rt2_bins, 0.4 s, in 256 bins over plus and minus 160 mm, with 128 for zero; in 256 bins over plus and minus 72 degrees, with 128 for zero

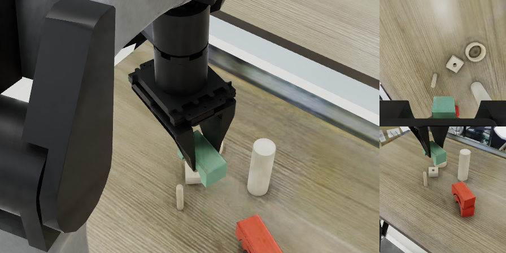R 270 39 118, -2 -1 -100, 94 -33 -2, 27. Camera -40 -176 610, 52 39 -76, 60 -80 0

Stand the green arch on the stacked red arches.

0 122 88 123 128 128 120 201
